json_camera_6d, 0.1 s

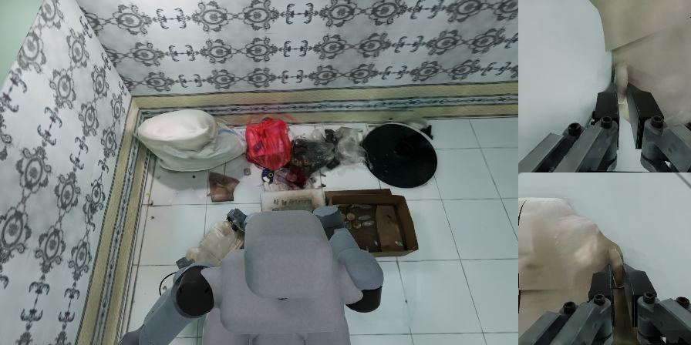R -141 265 1598, -41 13 90, 57 -74 36, 10. L -280 499 1480, 3 26 97, 84 -53 11, 9. Camera 1557, -2 -45 -89
{"right": {"position": [-0.141, 0.265, 1.598], "rotation": [-0.713, -0.663, -0.228, 0.569, -0.737, 0.364], "gripper": 0.010}, "left": {"position": [-0.280, 0.499, 1.480], "rotation": [-0.536, -0.811, 0.234, 0.844, -0.525, 0.109], "gripper": 0.009}}

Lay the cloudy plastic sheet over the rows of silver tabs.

{"right": {"position": [-0.141, 0.265, 1.598], "rotation": [-0.712, -0.665, -0.226, 0.571, -0.735, 0.364], "gripper": 0.000}, "left": {"position": [-0.280, 0.499, 1.480], "rotation": [-0.537, -0.811, 0.232, 0.843, -0.527, 0.110], "gripper": 0.000}}
